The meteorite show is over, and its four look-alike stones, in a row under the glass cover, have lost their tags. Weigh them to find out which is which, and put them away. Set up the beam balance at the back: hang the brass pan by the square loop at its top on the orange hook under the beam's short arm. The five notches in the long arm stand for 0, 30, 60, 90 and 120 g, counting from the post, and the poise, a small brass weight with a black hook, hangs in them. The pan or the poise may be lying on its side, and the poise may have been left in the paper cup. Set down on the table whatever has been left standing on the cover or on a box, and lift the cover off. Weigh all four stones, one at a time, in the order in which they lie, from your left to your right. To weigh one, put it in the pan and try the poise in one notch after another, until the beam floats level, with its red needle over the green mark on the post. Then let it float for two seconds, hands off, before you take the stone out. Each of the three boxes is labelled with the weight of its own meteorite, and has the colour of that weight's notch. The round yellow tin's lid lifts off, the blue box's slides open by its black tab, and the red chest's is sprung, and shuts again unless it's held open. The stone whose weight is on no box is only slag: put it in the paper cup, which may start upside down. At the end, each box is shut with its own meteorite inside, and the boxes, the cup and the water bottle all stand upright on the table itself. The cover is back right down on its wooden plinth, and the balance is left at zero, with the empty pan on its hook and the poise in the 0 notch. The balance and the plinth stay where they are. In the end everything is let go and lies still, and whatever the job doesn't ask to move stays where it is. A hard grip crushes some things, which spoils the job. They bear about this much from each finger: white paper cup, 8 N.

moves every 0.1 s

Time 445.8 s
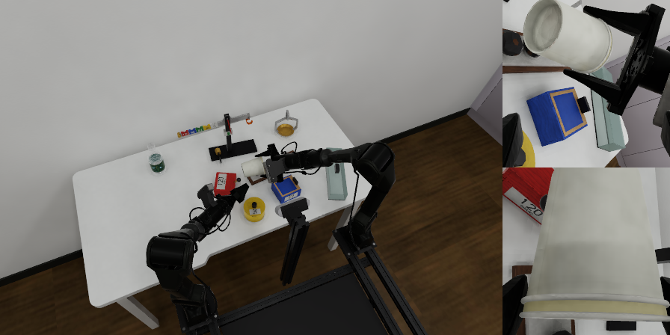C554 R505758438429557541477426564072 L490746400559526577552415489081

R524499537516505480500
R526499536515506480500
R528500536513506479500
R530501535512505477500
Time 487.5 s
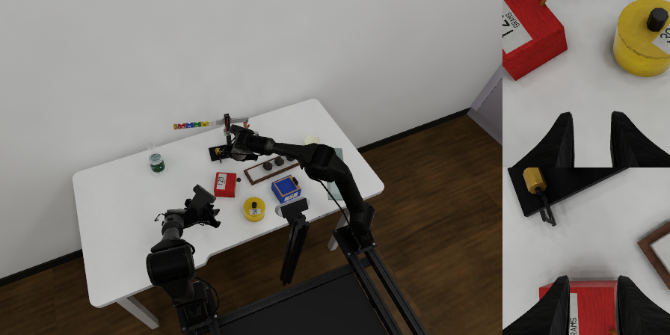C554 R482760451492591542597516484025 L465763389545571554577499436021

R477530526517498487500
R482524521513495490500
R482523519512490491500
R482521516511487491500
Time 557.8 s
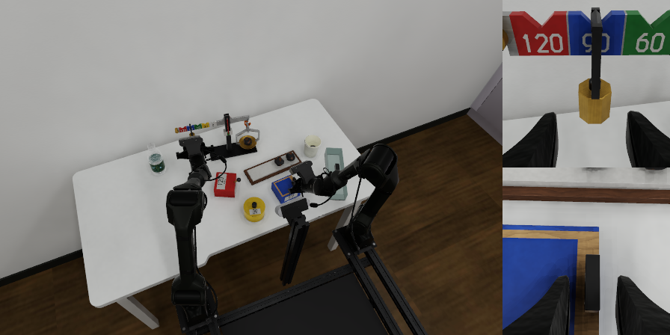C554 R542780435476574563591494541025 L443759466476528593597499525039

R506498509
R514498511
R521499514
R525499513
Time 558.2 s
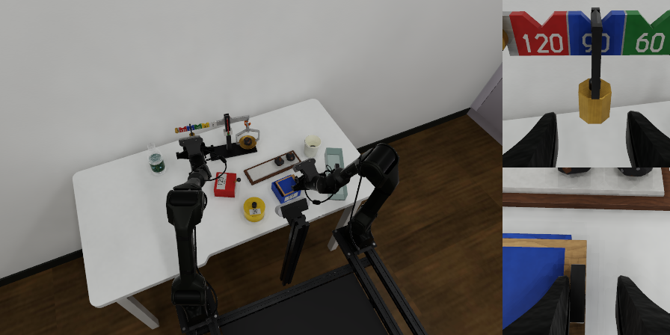C554 R546780439477573565591493541025 L443759466476528593597499525039

R526499512
R524498510
R518498507
R515498506
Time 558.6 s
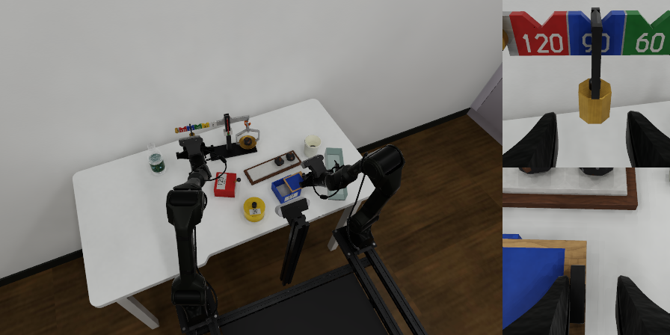C554 R554780442476573564591493541025 L443759466476528593597499525039

R512498505
R511498504
R510498503
R507498502
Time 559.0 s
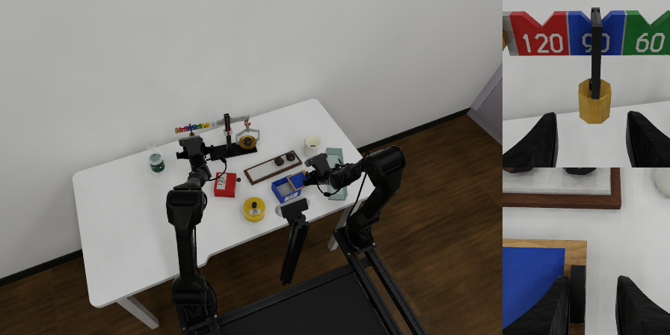C554 R557780444476573564591494541025 L443759466476528593597499525039

R507498502
R508498502
R509498503501501500500
R507498502
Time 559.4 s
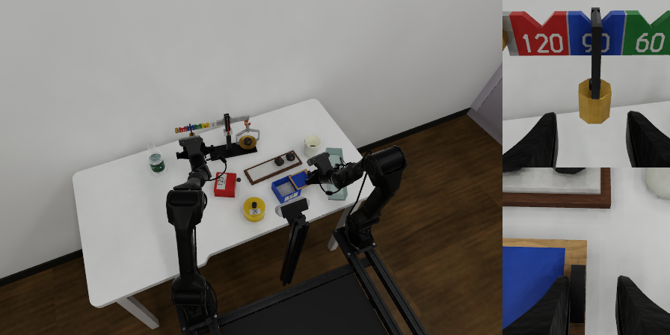C554 R559780445476573564591494541025 L443759466476528593597499525039

R504498501
R502498500
R501497500
R501497500
R501497500
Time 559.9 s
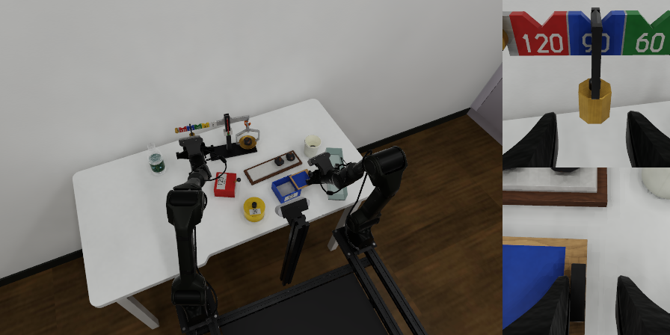C554 R560780445477573564591493541025 L443759466476528593597499525039

R500498501
R500498501
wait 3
R500499501
hold
hold
R501491494
R503484486
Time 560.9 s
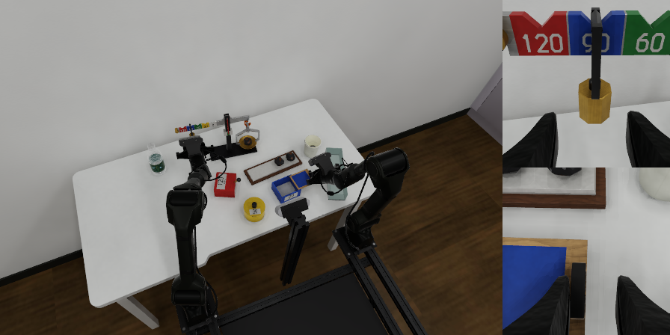C554 R560778444476572565591493540025 L443759466476528593597499525039

R496473492502499502500
R487467502504498504500
R472464518507498507525
R461462530509498510525
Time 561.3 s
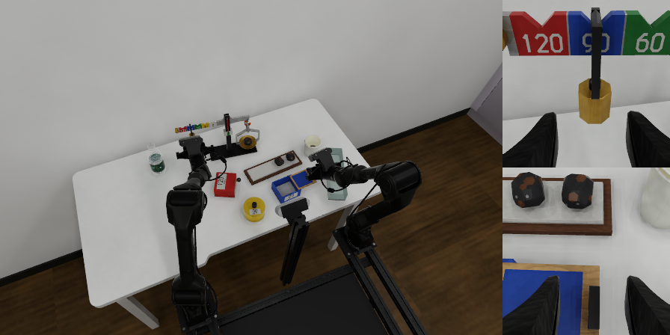C554 R556768445472567569591496541042 L443759466476528593597499525039

R459467532509498509514
R461475530507498508500
R463480527506498506500
R463484527506499506500
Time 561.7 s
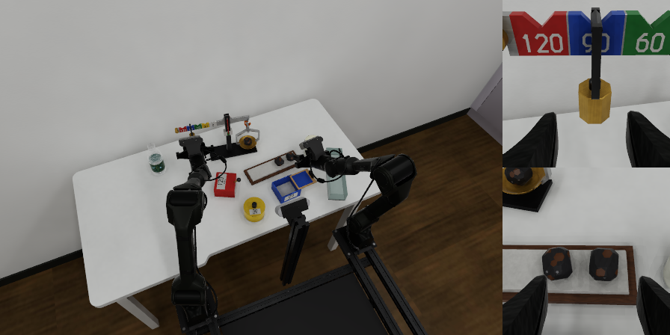C554 R544759455466558574591501542050 L443759466476528593597499525039

R462486527507500505500
R462487527506501505500
R461490527506502504500
R460492527506502504500
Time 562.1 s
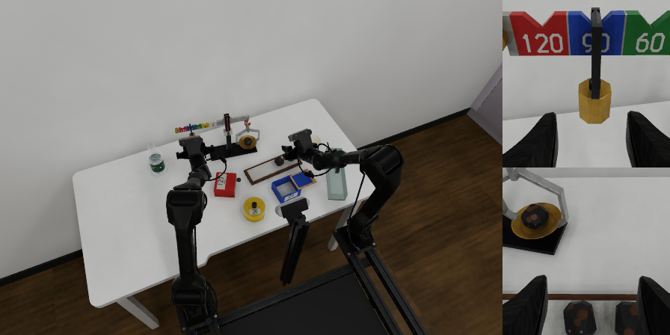C554 R533755463464551578591503541050 L443759466476528593597499525039

R459495526506503503500
R459500524505503502500
R458504522505504501500
R459506521504505501500
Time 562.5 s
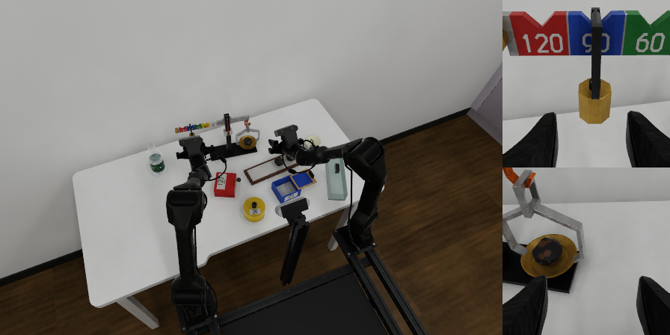C554 R520755471466546582593504537050 L443759466476528593597499525039

R459512519504505500500
R460516517503506499500
R461520514503506498500
R464524511502507497500
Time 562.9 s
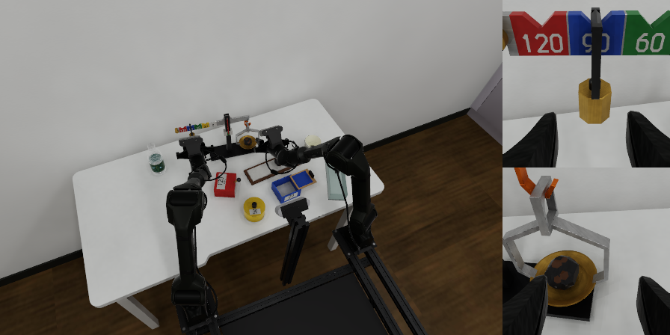C554 R508761477472544585595502530050 L443759466476528593597499525039

R469525508502507496500
R475524506501506496500
R480520504501505497500
R484515503501503498500
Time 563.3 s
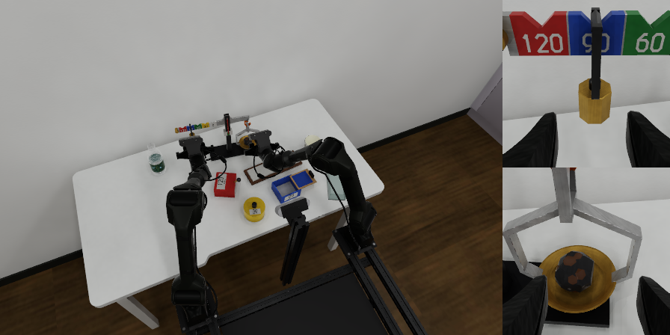C554 R501768479479544587597498524050 L443759466476528593597499525039

R487513503501503498500
R488511503
R490510502500502498500
R491509502
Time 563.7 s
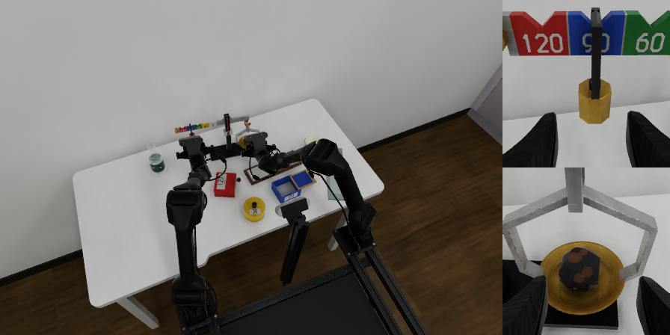C554 R499771480483544588598497520050 L443759466476528593597499525039

R491509501500501498500
R491509501
R491509501501501499500
R492507500
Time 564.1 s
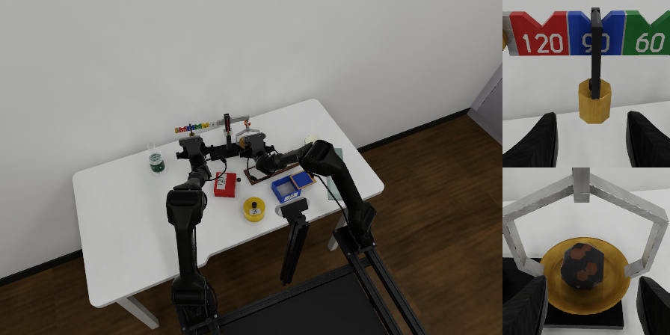C554 R498774481485545588598496519050 L443759466476528593597499525039

R493504500
R494502499
R495501499
R495502499
R495502499
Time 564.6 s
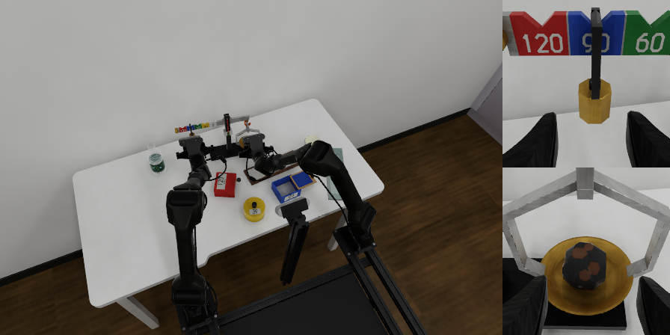C554 R497774481485544588598496518050 L443759466476528593597499525039

R496501499
R497501499
hold
hold
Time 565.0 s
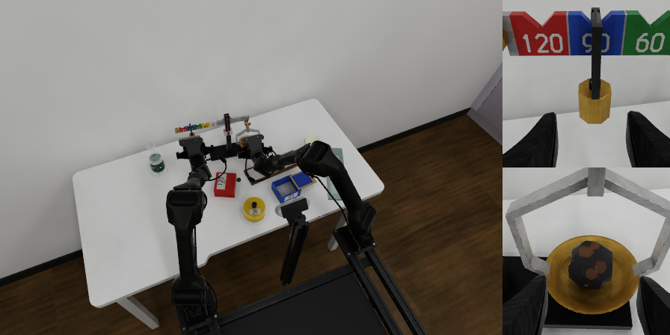C554 R497775481485544589598496519050 L443759466476528593597499525039

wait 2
R498504509
R495507517
R497507516
R498509517
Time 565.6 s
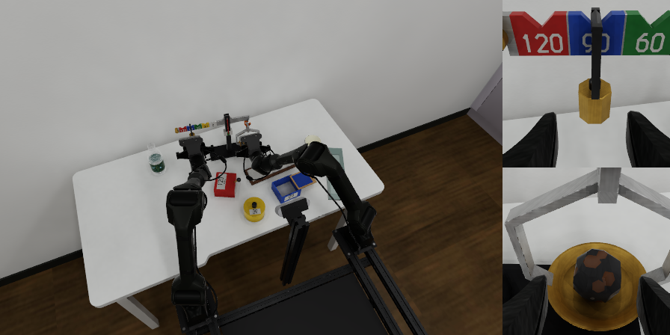C554 R495776484485543589598495519050 L443759466476528593597499525039

R498509516
R496509515
R497508513
R497507510
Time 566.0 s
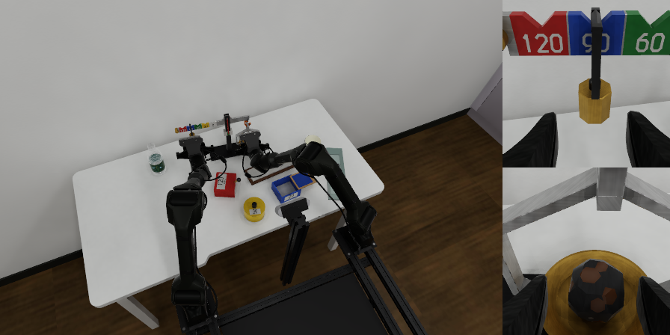C554 R494779489485543589598495518050 L443759466476528593597499525039

R498506509
R498506509
R499506509
R499506509
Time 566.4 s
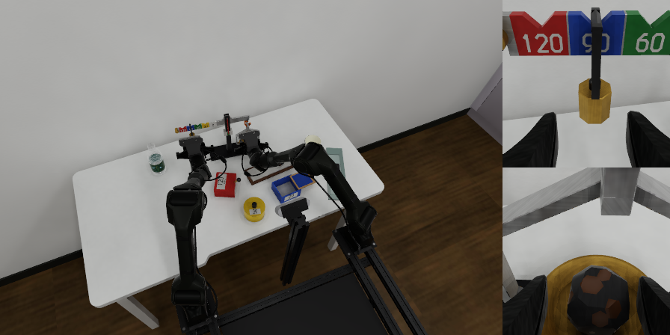C554 R493780491485543589598495518050 L443759466476528593597499525039

R499505507
R499504504
R500502502
R500501502
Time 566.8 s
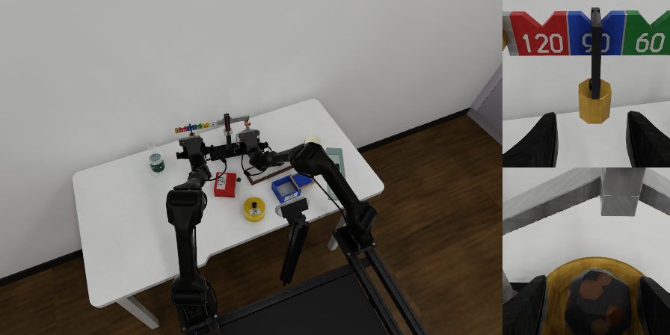C554 R493781492485543589598495518050 L443759466476528593597499525039

R500501501
R500501501498499500473
R501501501499500500473
R500500501499500500484
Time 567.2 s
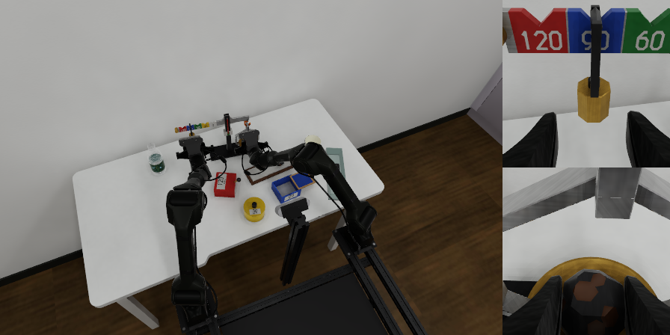C554 R493782493485544588598495519033 L443759466476528593597499525039

R500500500500500500490
R500500500500500500490
R500500500500500500490
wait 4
R501493500
R501486499
R501481498
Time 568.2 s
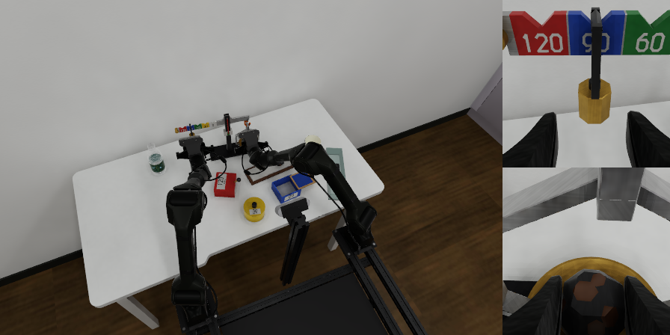C554 R493781493485545588598495519033 L443759466476528593597499525039

R501476498
R501481499
R501488499
R505486487
